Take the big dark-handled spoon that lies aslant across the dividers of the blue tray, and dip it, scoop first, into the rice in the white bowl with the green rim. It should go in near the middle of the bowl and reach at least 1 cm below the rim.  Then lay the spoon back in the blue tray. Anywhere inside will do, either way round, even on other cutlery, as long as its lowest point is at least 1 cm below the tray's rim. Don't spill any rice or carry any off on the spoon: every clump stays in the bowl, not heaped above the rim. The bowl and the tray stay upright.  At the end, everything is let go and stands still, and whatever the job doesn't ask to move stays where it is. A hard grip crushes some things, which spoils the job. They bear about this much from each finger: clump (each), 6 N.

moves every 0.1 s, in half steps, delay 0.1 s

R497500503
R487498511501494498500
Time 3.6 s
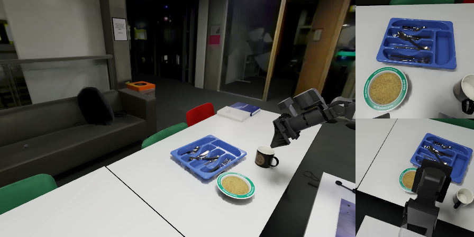C523 R602602417444566550568503573073

R471496523503488497500
R452496539504480495500
R434508550502472492500
R421516561503466490500
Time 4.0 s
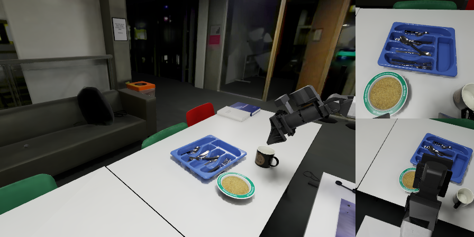C523 R597599421441565548564501577073

R411522573505460491500
R404528584508456492500
R398538590510450494500
R395552596512448495500
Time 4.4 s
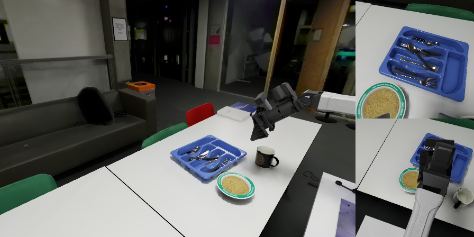C523 R583601433436566539549496587073

R397568596513446497500
R399582595515444500500
R407592589515444500500
R413600584516446502500
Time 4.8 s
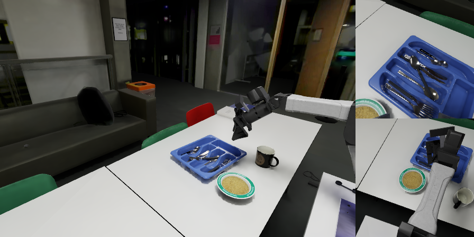C523 R566610450429565527527490596073

R423604576517448505500
R434606565515452506500
R445604557515456506500
R454596547512460508500
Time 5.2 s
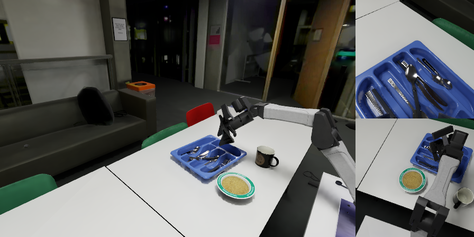C523 R554625462422561515504482598073

R465586536511466507500
R475572524509472507500
R486556515505480504500
R494538507501488502500
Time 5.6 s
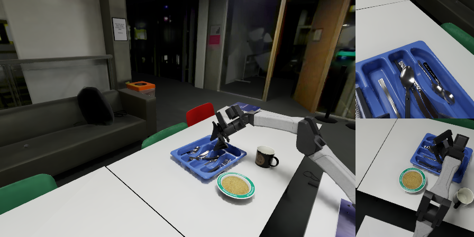C523 R549636468419558506490476597073

R497528503499492502500
R501526502
R503528503
R503528503
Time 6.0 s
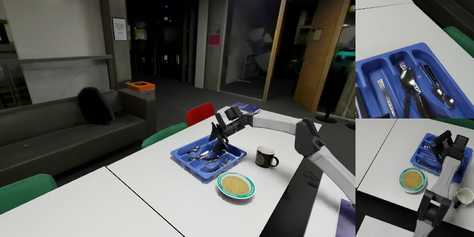C523 R548636469418557504487474596073

R505530504
R505528504
R504526501
R502516501
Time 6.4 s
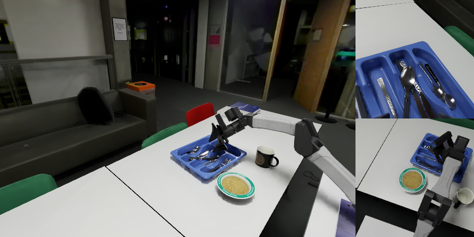C523 R548638469418557503486475596073

R499506498
hold
R499496498
R499494498
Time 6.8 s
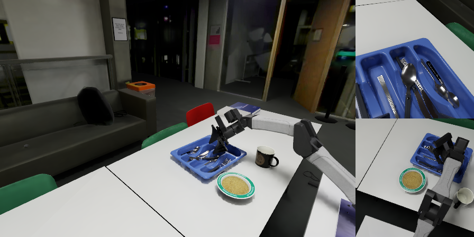C523 R548640469418557503486476596073

R499494498
R498494499
R499496498
R499496498
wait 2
R484516500502502499462
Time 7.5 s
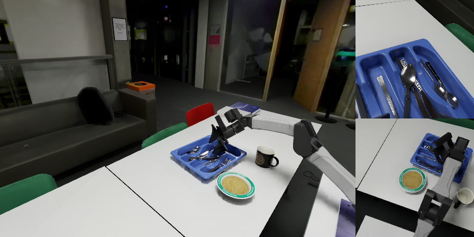C523 R548640470418557503486475596073

R466532501504502499462
R462550504504502499475
R460564502
R468568497499504496509
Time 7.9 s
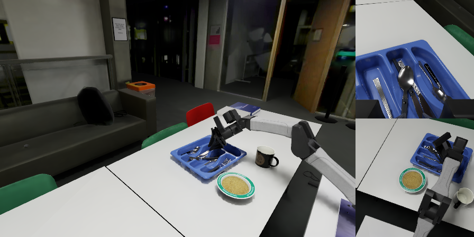C523 R545642470417556504486473595031

R481548501
R488532507501506498500
R491522510
R493524509
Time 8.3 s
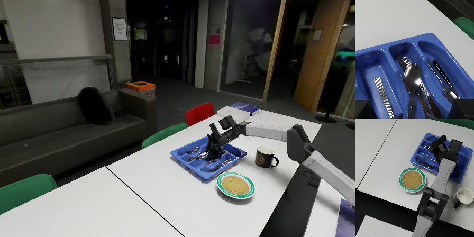C523 R542650469419558502485475596034

R495532505501504498500
R498540501497504495500
R499546498496504493500
R499548498496504493500
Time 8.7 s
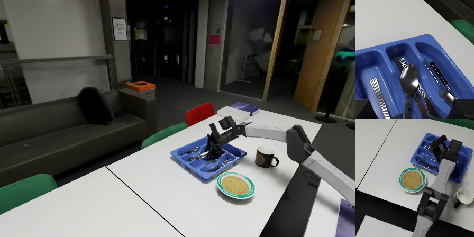C523 R542651470418557503486474595034

R499538498496504493500
R497526497
R497516497
R499514496
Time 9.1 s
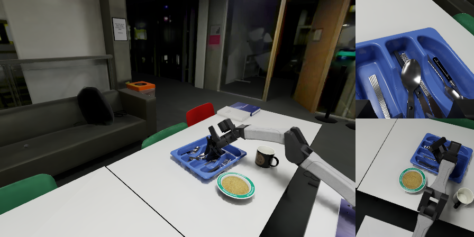C523 R542655470419558503486475596034

R499514496
R499516496
R500516494
R502516494
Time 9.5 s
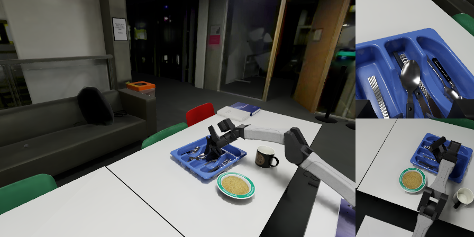C523 R541655470419559504486475596034

R503512497
R504508499
R504504501
hold
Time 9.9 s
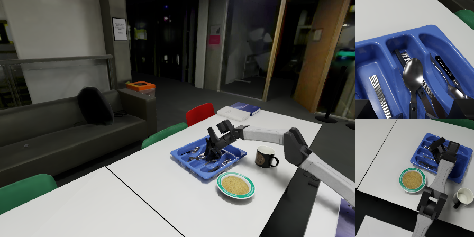C523 R541656469420560504486476596034

hold
R502502501499500502466
R502502501499500502466
R501500502501500502479
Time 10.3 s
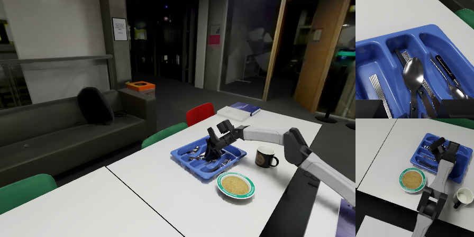C523 R541657469420560503487477596016

R501494502502500501490
R501494502502500501490
R502494501502500499490
R499460504507500504490
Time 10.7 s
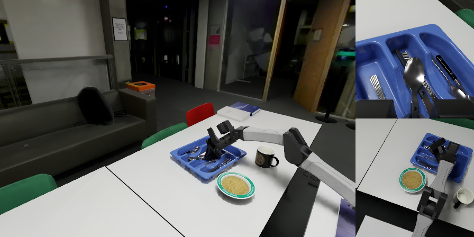C523 R541657469420559503487477596010

R496424507511500507490
R494378507513500512490
R489334503519502515490
R489340503517502515490
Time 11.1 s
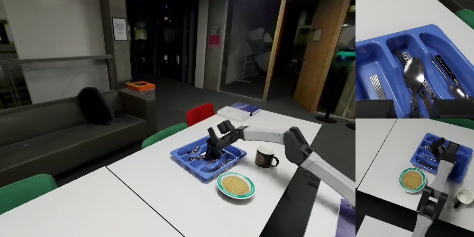C523 R542655469420559504487476596010

R489342480509508511490
R491366450498514501490
R498400423484520491490
R503424405477522485490
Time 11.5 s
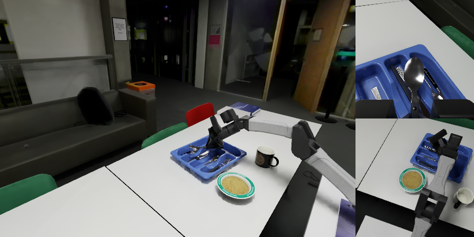C523 R541638467419558510492472596010

R514442404474526480490
R527452410473528478490
R537456417473530476490
R543456419475532477490
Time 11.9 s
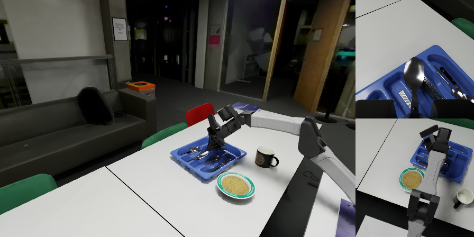C523 R542633452427568510499485599010

R548456418477530477490
R549456414480530476490
R550456416484528477490
R551456419485528477490
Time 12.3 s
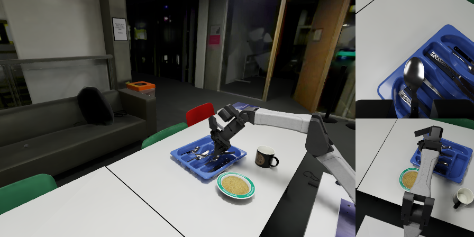C523 R548631439439579510511496599010

R559460421486526475490
R560460425488526476490
R565464429488526476490
R567466429490524475490
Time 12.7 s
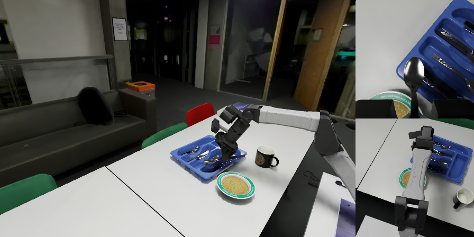C523 R556630427453588510521501598010

R571466430490522475490
R570466432492520475490
R574468435492520475490
R575468438494518476490
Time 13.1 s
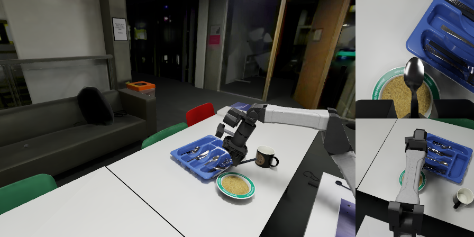C523 R567629417468595507530503595010

R571470445494516476490
R563472451495512480490
R552474460496510484490
R537474473498508491490
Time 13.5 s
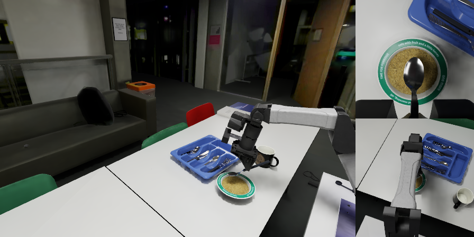C523 R577629409483598505536502593010

R527474478500506494490
R521474483501504496490
R520474481499502498490
R519474482501502498490
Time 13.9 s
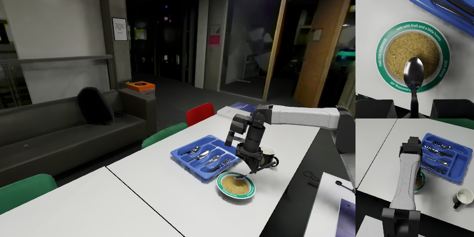C523 R583629406490599503538501592010

R515474483500502500490
R514474485500502500490
R512474485
R512476485500502500490
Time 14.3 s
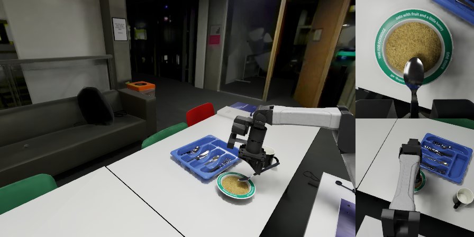C523 R586629404494600501539501592010

R508474488
R498474491
R495474495502500507490
R493474496504500507490
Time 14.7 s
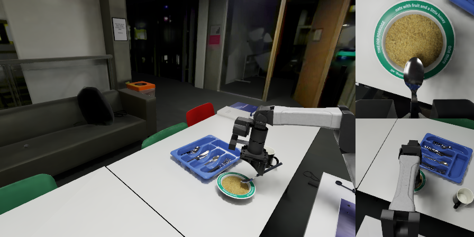C523 R588629403497600500539501592010

R493474496504500507490
R493474496504500507490
R492476498504502507490
R494480500502502507490
R493488502
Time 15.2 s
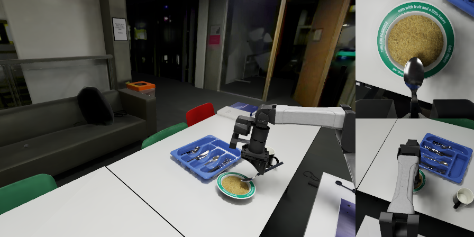C523 R588627402496600501539501592010

R495494503
hold
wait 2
R490518506499500498490
R483534510498500493490
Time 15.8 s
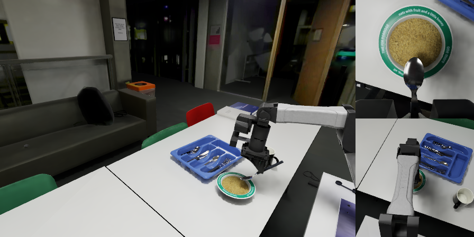C523 R587626402494600502539500592010

R478546511496500491490
R483550508495500488490
R491556504494500486490
R493552504493500488490
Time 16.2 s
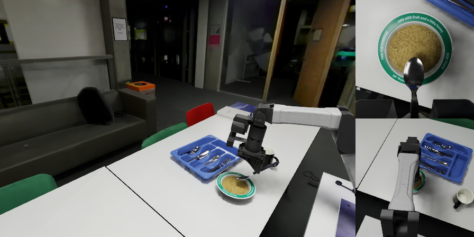C523 R584628404494600502540501592010

R491546504495500488490
R491546504495500488490
R493546502495500488490
R496546501495498488490
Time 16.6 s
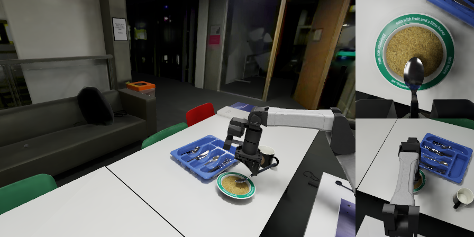C523 R583631405496600501540501592010

R498546501495498488490
R498542501495498488490
R498538499496498491490
R500534500496498491490
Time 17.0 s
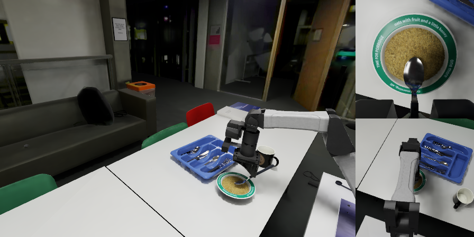C523 R582633405498600500540501592010

R502530499496498491490
R502530499496498491490
R502530499496498491490
R502532499496498491490
R502528499496498491490
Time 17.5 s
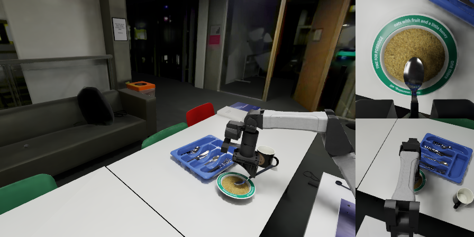C523 R582634405499600499540501592010

R502518499
R501504498
hold
hold
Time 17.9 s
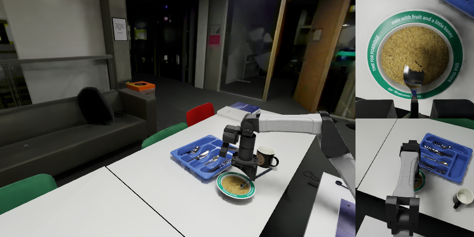C523 R582638405502600498540501592010

hold
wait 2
R504466501504500507490
R506432502508502515490
R486420519516506525490
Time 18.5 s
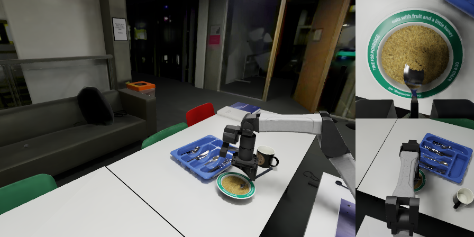C523 R582637405502600498540501592010

R467412539523510537490
R447430558528512543490
R436454567528516543490
R431476577527518538490
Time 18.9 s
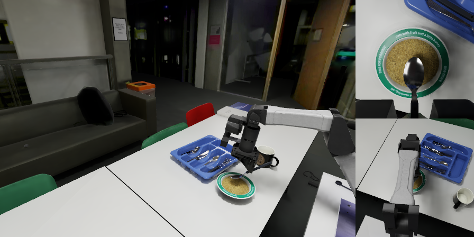C523 R577629408490599507540498591010

R429484584525520538490
R426490588525522538490
R426502590523522535490
R430514591520522532490
